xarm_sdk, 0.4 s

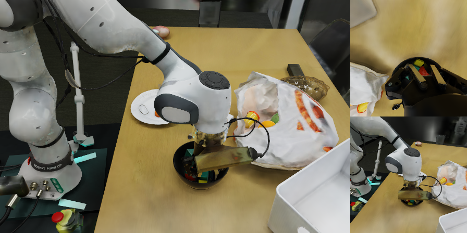R 472 -168 50, 0 0 -100, -99 -12 0, 45. Camera 322 -704 752, 9 76 -65, 99 -11 1
arm.set_servo_cartesian([472.0, -168.5, 50.2, 179.9, -0.2, -83.2])
arm.set_gripper_position(433)

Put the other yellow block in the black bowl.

arm.set_servo_cartesian([473.1, -166.8, 52.7, 179.8, -0.3, -83.1])
arm.set_gripper_position(434)
